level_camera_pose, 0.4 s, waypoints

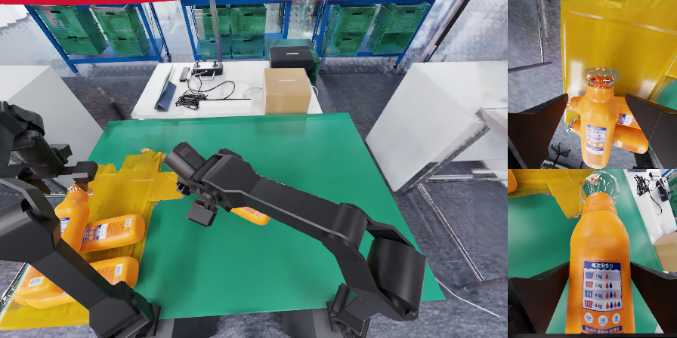R -105 472 291, -19 82 54, 43 -43 80, 79. L -541 499 294, -17 98 -12, 96 19 21, 86. Camera 641, 0 80 59, 100 0 0
R474618323481582554543457580079 L365625324483598488596519521086

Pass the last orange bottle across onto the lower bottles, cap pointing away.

R474618323481582554543457580038 L399619339491599505584505554085
